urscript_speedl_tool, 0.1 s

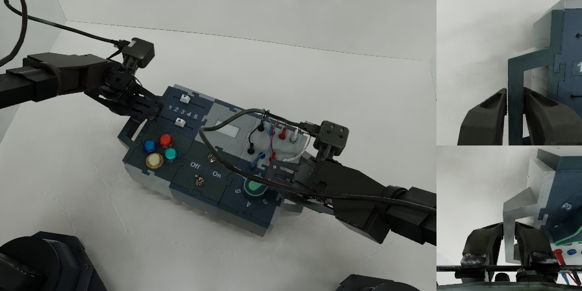R 162 623 211, 11 96 24, -91 0 41, 14. L -172 623 393, 10 97 22, 91 0 -41, 14. Camera 750, 0 89 45, 100 0 0

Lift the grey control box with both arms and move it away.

speedl(in_tool([-0.106, 0.040, 0.062, 0.00, 0.00, 0.00]), a=5) # right
rq_move(255) # right
speedl(in_tool([0.108, -0.040, 0.062, 0.00, 0.00, 0.00]), a=5) # left
rq_move(255) # left
